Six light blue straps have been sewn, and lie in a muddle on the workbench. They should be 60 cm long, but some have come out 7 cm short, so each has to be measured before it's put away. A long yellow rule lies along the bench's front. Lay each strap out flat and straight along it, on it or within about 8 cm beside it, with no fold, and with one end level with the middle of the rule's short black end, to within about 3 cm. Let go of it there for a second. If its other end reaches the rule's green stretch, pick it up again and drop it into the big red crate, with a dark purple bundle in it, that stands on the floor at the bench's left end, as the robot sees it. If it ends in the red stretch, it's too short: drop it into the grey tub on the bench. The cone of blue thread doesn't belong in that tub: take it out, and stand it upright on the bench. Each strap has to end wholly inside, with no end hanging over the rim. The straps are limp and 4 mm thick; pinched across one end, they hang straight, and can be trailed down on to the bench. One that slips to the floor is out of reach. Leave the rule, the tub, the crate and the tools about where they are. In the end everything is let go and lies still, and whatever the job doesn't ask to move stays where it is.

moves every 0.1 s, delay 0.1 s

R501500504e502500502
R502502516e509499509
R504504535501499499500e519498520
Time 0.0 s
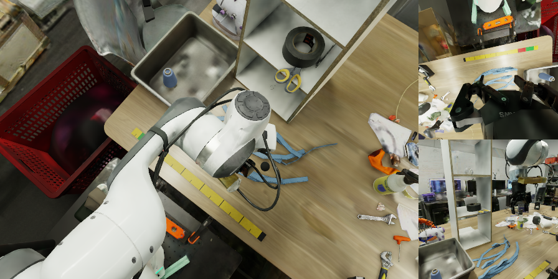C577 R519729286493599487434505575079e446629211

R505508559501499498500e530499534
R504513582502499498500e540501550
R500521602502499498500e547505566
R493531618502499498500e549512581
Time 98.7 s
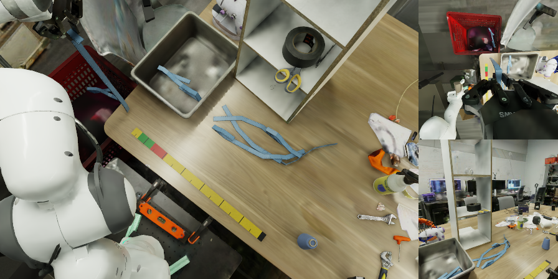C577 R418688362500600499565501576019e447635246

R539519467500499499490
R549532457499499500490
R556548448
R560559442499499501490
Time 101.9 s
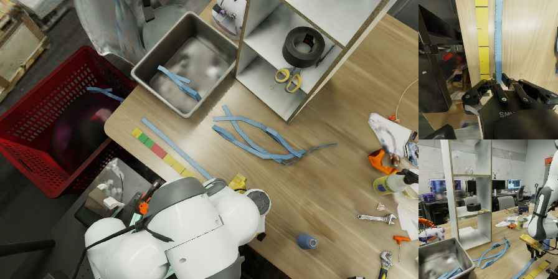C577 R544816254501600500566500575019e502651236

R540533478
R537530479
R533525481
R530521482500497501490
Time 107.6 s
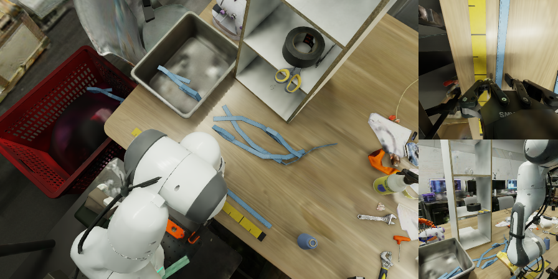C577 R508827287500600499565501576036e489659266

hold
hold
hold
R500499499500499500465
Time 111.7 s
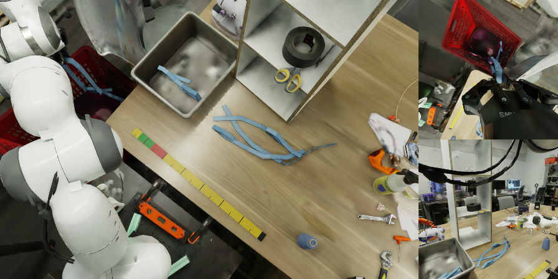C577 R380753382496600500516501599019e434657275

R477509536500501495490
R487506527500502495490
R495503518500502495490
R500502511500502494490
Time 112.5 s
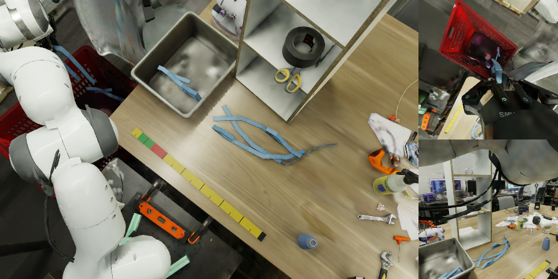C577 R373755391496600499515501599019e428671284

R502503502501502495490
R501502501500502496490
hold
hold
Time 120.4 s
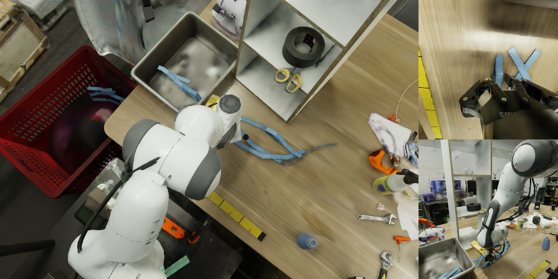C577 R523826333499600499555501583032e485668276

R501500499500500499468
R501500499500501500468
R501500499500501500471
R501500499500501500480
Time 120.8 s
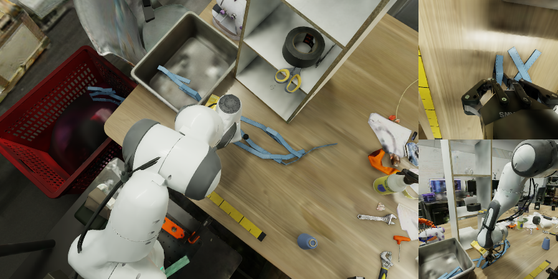C577 R523826333499600499555501584019e485668276

R501500499500501500481
R501500499500501500481
R501481498500501500481
R502462498
R503435497
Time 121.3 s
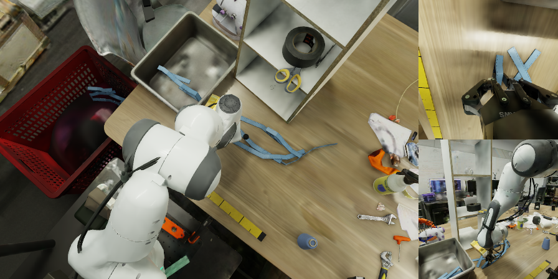C577 R523824334500600500555500583019e485666275

R501411493
R495396487
R488390482
R472394475
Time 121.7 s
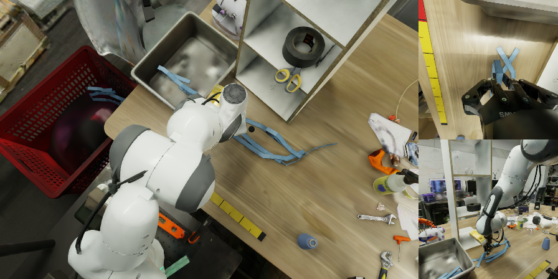C577 R527801336501600501556498583019e479654266

R458401469
R440415462
R427426458498501501490
R416438455
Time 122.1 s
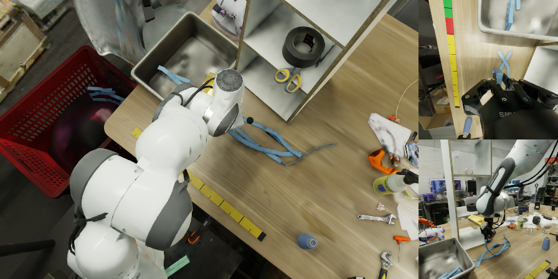C577 R513773331501600501556499583019e467638247

R411445455
R407451463499501501490
R405455472499502501490
R407461490
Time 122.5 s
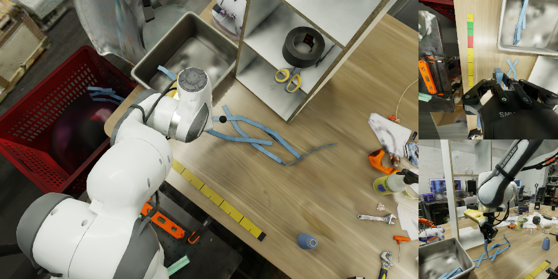C577 R491761325500600500557500582019e457631233

R409467504
R413474520499502501490
R416481531499502502490
R419484540498503502490
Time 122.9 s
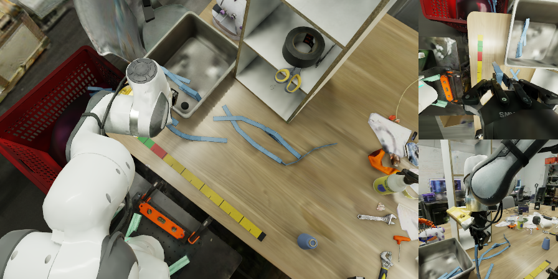C577 R465753330502600502558497581019e450630227

R421486547498503503490
R421487552497503503490
R422487554496502502490
R425478553496502502490
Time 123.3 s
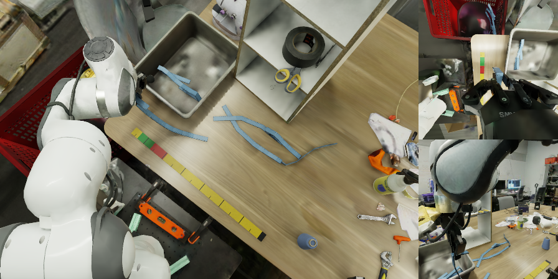C577 R442748344501600503561497579019e448631234

R427469552496502501490
R437455545496501501490
R446444539497501501490
R460432529497501501490
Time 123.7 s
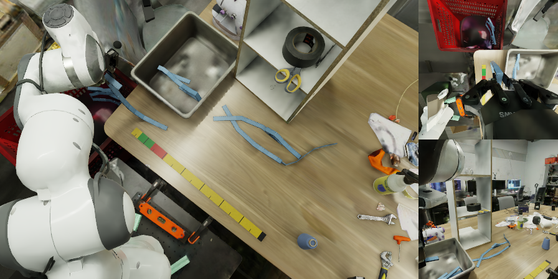C577 R421735359501600502562498578019e447634244

R470425521497501501490
R480419512497501501490
R486417506497501501490
R489419501497500501490
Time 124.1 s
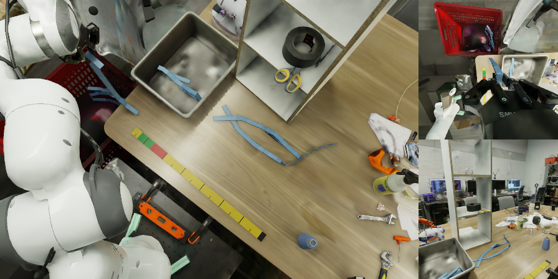C577 R417712364501600502564497576019e446635246

R490420498497500502490
R489435497497500502490
R489449497497499502490
R488467497497499502490
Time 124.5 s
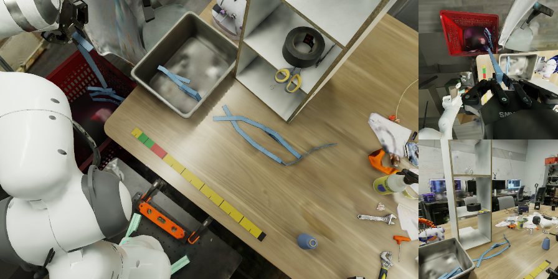C577 R418694364502600503566497575019e446635246

R488480498496498502490
R488491498496498502490
R489496498497498502490
R489498497497498502490
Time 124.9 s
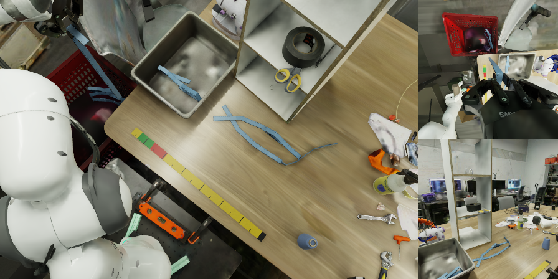C577 R418689365501600502566498575019e445635248

R489497496497498501490
R489496495497497501490
R489496495498497501490
R491496496498498501490
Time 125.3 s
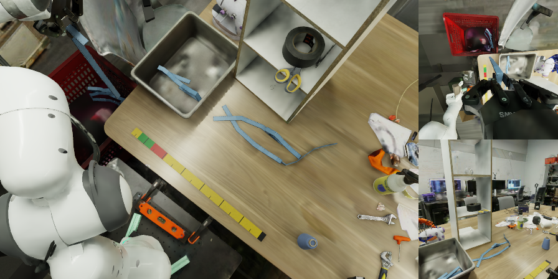C577 R416689364501600501566499575019e445636249

R494498497
R497499499
hold
hold
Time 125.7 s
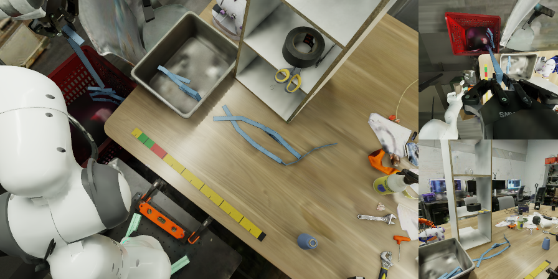C577 R415689364501600500565500576019e445636249

hold
hold
hold
hold
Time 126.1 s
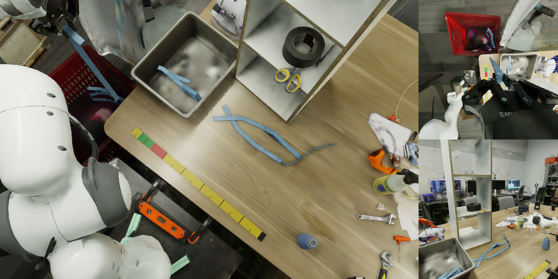C577 R415689364501600499565500576019e445636250

hold
hold
hold
hold
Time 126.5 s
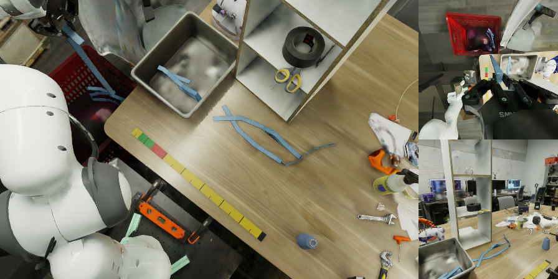C577 R415689364500600499565500576019e445636250

hold
hold
hold
hold
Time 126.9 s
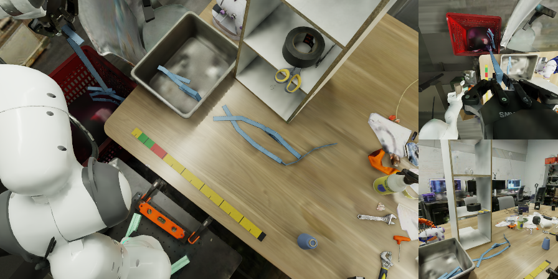C577 R415689364500600499565501576019e445636250

hold
hold
hold
R512501489
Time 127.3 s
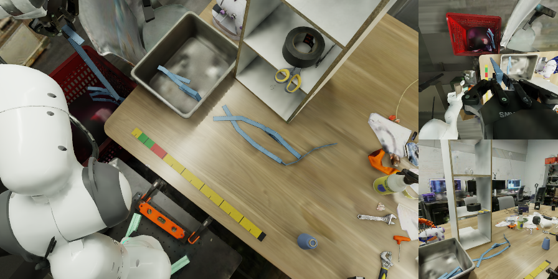C577 R415689364500600499565501576019e445636249

R524503480499500499490
R540519467
R552534456499500497490
R560552449499500497490
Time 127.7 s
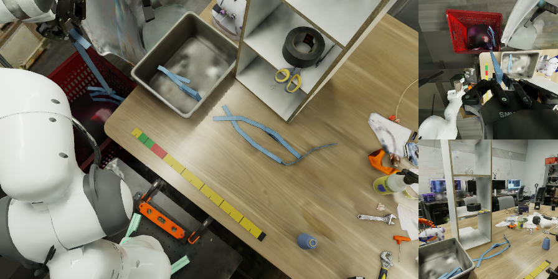C577 R423691359500600496565502576019e446634244

R563564444500500496490
R564571441500500496490
R563575440501500496490
R560575441501500497490
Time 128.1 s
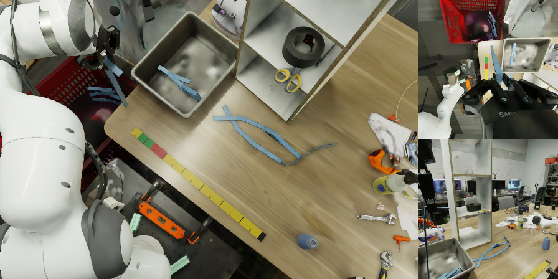C577 R442710345504600493565503576019e448630231

R559574442501499497490
R558571444501499496490
R558567446502499495490
R559564448502498494490
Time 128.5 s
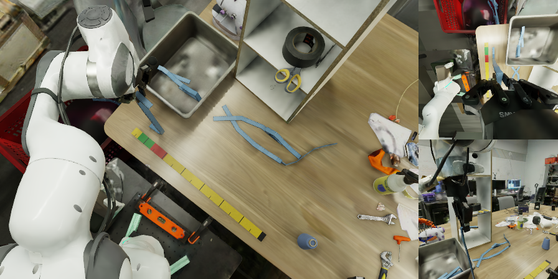C577 R459731330504599490566505575019e448629222

R559562449502498494490
R559561449501497494490
R559561449501497494490
R558561450501497494490
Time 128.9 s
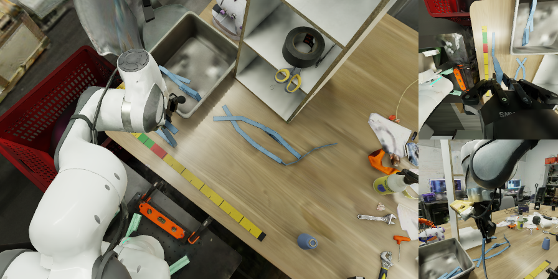C577 R477750315507599488567504574019e450629219

R557561451500497494490
R556561452501497496490
R556563453501496498490
R555564453502496500490
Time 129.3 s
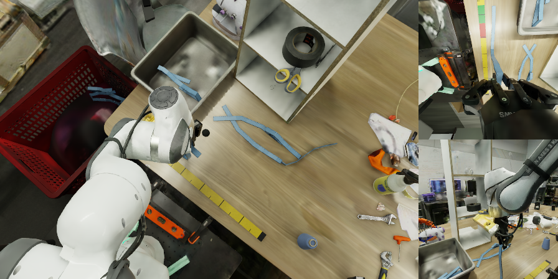C577 R494767300510599488567502574019e453629221

R555565453503496501490
R554565453504496503490
R553565454505496503490
R553565454504496503490
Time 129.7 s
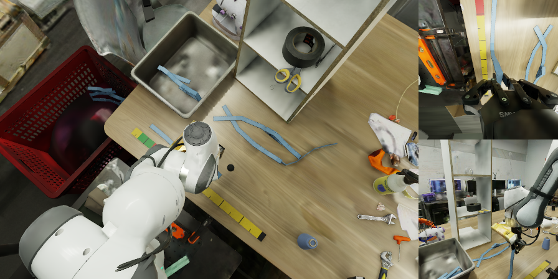C577 R511785285507599492567501574019e463632230

R553566454504496503490
R552566455504497504490
R553566457504497504490
R548559465504497504490
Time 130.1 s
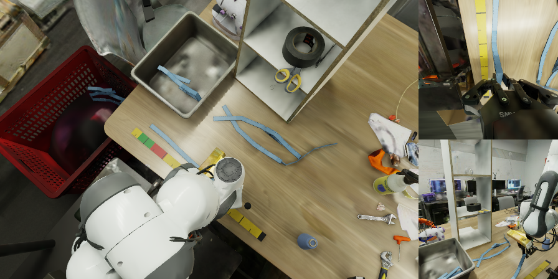C577 R529804267503600496567501574019e483640239

R542553473503497503490
R537545479503497502490
R534539484503497501490
R533535485503497500490
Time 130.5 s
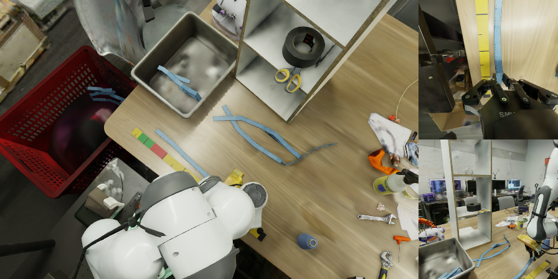C577 R540815257500600497567502575019e498649239

R533533484503497500490
R531529484503497500490
R529525485502497500490
R525520488502497500490
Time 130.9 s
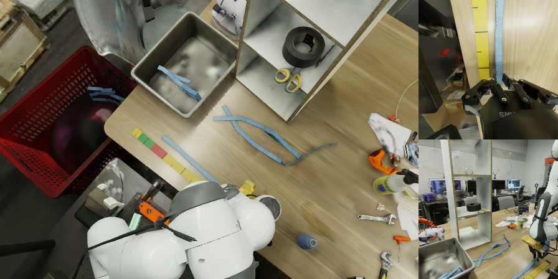C577 R550822249499600498567502574019e507656235

R522516490502496499490
R516512495502496500490
R511510498501496500490
R505507502501496500490
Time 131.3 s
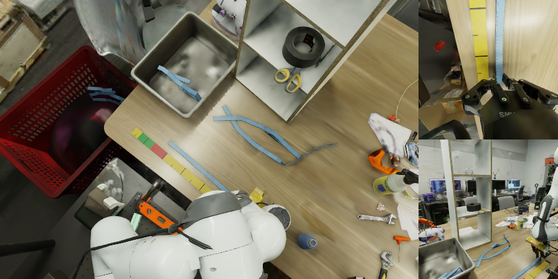C577 R557825245500600499567501574019e512660231

R500505505500496500490
R497504507500496501490
R496503507500496501490
R496503507500496501490
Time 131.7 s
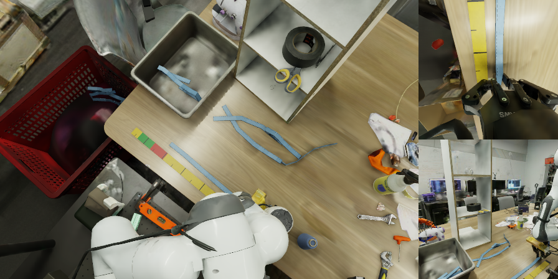C577 R558826245500600499567500574019e513661230

R495503506500496501490
R496503505
R497502503
R497502502
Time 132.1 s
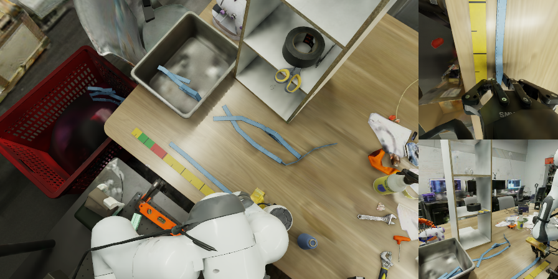C577 R557826246500600499564501577019e513661230

R497502501
R498502501
R498502501
R498502501
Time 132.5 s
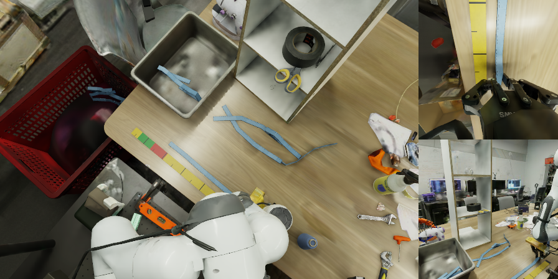C577 R557826246500600499564501577019e513661230

R498502500
R498502500
R498502500
R498501500
R498501500
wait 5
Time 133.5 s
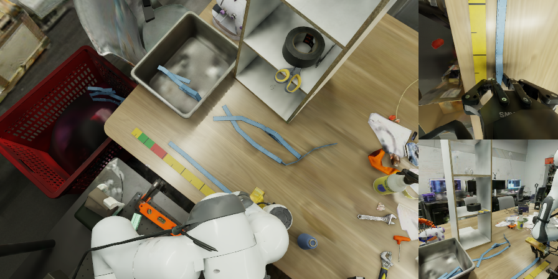C577 R557827246499600499565501576019e513662230

R499500499500500500516
R500500499500500500516
R495488503500500500516
R493473508501500499508
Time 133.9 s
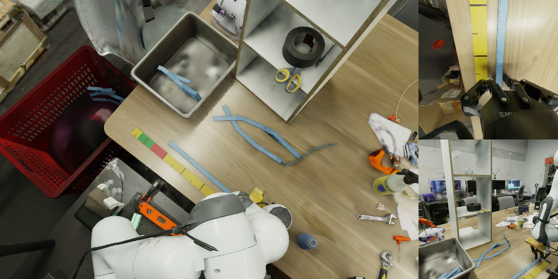C577 R555828246498600499564502576035e513661231

R479467520
R465464531
R449467541
R439470550499501497500
